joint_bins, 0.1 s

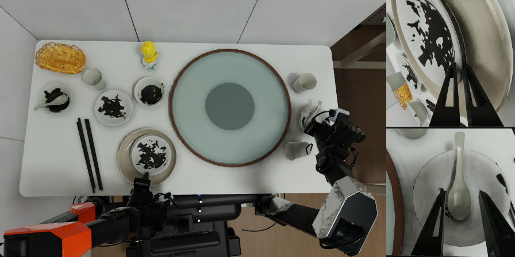R joints -27 92 -36 -14 5 -6, 311 -486 68, 69 -27 -67, -36 -93 0, 32. L joints -87 90 -33 15 43 22, 128 130 41, 72 -13 -69, -68 11 -73, 7. Camera 150 7 853, 17 -5 -98, -1 -100 5

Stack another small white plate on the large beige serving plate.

128 128 128 128 128 128 91 128 127 129 127 127 129 48
